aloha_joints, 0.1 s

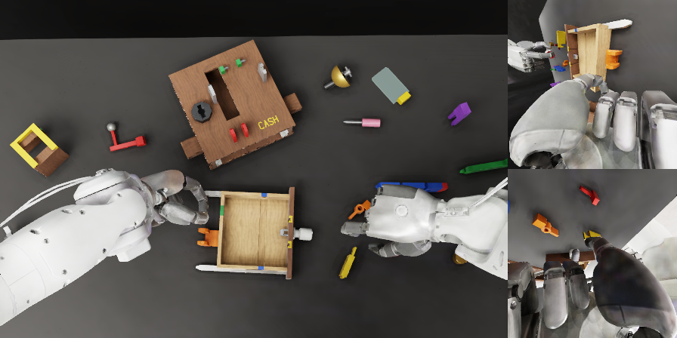R joints 104 -49 -61 89 -106 -36 19, 344 -203 58, -6 23 -97, -68 -72 -12, 22, tips -48 -77 194, -44 -106 193, -23 -75 100, -5 -78 94, 15 -85 83. L joints 85 -33 -28 76 -36 7 -18, 420 56 44, -43 -59 -68, 74 21 -64, 0, tips -34 93 187, -35 98 186, -17 77 102, 2 78 96, 21 80 84. Camera 260 -6 1026, 23 -3 -97, -11 -99 0
[1.477, -0.578, -0.481, 1.323, -0.627, 0.124, -0.319, 0.00, -0.034, 0.093, 0.187, -0.035, 0.098, 0.186, -0.017, 0.077, 0.102, 0.002, 0.078, 0.096, 0.021, 0.080, 0.084, 1.807, -0.849, -1.062, 1.556, -1.851, -0.621, 0.338, 0.24, -0.048, -0.077, 0.194, -0.044, -0.106, 0.193, -0.023, -0.075, 0.100, -0.005, -0.078, 0.094, 0.015, -0.085, 0.083]

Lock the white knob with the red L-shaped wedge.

[1.477, -0.578, -0.481, 1.323, -0.627, 0.124, -0.319, 0.00, -0.034, 0.093, 0.187, -0.035, 0.098, 0.186, -0.017, 0.077, 0.102, 0.002, 0.078, 0.096, 0.021, 0.080, 0.084, 1.822, -0.840, -1.106, 1.481, -1.924, -0.641, 0.483, 0.22, -0.048, -0.077, 0.194, -0.044, -0.107, 0.193, -0.023, -0.075, 0.100, -0.005, -0.078, 0.094, 0.015, -0.085, 0.083]
